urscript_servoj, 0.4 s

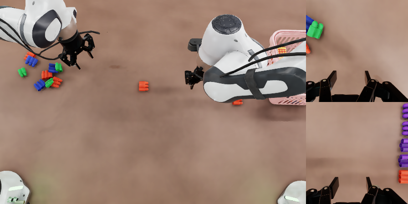R joints 32 14 9 -131 -4 145 44, 398 -168 89, 1 0 -100, 4 -100 0, 62. L joints -17 19 -7 -126 -7 145 -63, 503 294 73, -4 -11 -99, 71 -70 5, 65. Camera -2 0 892, 38 1 -93, 3 -100 0
servoj([0.5645, 0.2524, 0.1526, -2.2782, -0.0737, 2.5390, 0.7607]) # right
rq_move(81) # right
servoj([-0.3028, 0.3374, -0.1206, -2.2075, -0.1282, 2.5383, -1.1004]) # left
rq_move(74) # left

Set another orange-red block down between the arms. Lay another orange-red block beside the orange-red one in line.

servoj([0.6266, 0.4106, 0.1621, -2.0698, -0.0944, 2.4768, 0.8345]) # right
servoj([-0.1843, 0.3180, -0.1178, -2.2245, -0.0438, 2.5125, -0.6798]) # left
rq_move(73) # left
